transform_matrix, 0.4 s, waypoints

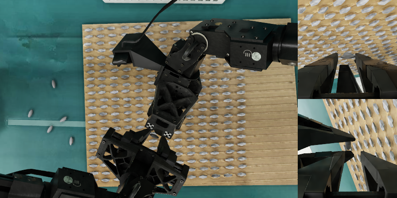R -22 6 95, -62 30 -73, 66 -31 -69, 14. L -50 21 82, 41 -20 -89, 44 90 0, 17. Camera -5 10 686, 5 3 -100, 1 -100 -3
right matrix: 0.431 0.656 -0.620 -0.022 0.902 -0.313 0.296 0.006 0.000 -0.687 -0.727 0.095; gripper: 0.014
left matrix: -0.799 0.436 0.415 -0.050 0.386 0.900 -0.202 0.021 -0.461 -0.001 -0.887 0.082; gripper: 0.017

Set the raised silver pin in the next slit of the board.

right matrix: 0.437 0.659 -0.612 -0.020 0.899 -0.318 0.300 0.006 0.003 -0.682 -0.731 0.093; gripper: 0.015
left matrix: -0.780 0.440 0.446 -0.044 0.376 0.898 -0.229 0.015 -0.501 -0.011 -0.865 0.088; gripper: 0.013
